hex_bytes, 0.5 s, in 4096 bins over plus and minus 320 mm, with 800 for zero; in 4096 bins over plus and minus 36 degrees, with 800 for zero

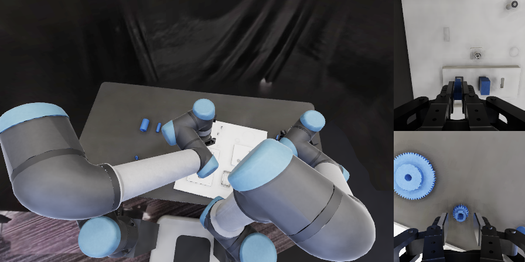R 407 900 344, 0 100 0, 20 0 -98, 31. L 32 886 362, -1 100 -5, 97 0 -23, 9. Camera 951, 2 90 44, 100 -2 0

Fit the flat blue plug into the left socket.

800800800800800800A3D8217FA8007EB7EC7E9FF5
